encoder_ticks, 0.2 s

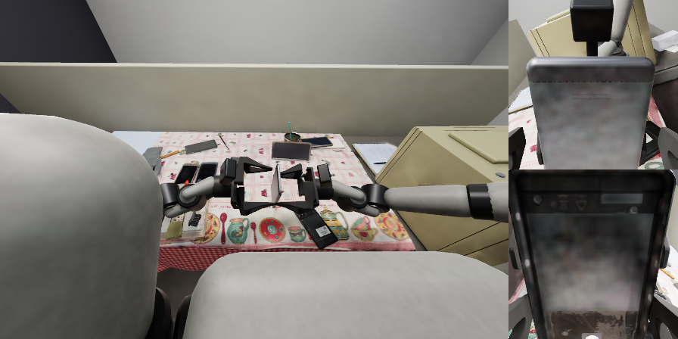R joints -50 65 -86 -110 26 -50 -23, 334 -5 167, 0 100 -1, 94 0 35, 75. L joints -50 72 -85 -116 28 -51 -26, 323 22 194, 0 -100 1, -94 -1 -35, 89. Torso joints 600. Base. Camera 63 61 508, 71 0 -70, 0 -100 0
1481,2785,1068,792,2347,1479,1791,75,1480,2869,1082,726,2369,1466,1757,89,600,0,0,2048

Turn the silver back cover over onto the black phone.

1481,2785,1068,792,2347,1479,1791,34,1480,2863,1081,723,2364,1474,1766,90,600,0,0,2048
